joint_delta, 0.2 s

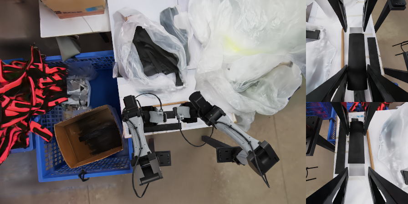R joints 39 97 60 -27 -31 -45, 239 75 849, -4 63 -77, 100 3 -2, 46. L joints 15 92 54 -64 39 108, 235 182 846, 0 -65 -76, -100 -1 1, 44. Camera 258 215 2019, 4 -1 -100, -6 -100 1

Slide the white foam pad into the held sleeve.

R485487460542476499501 L500500500500500500488
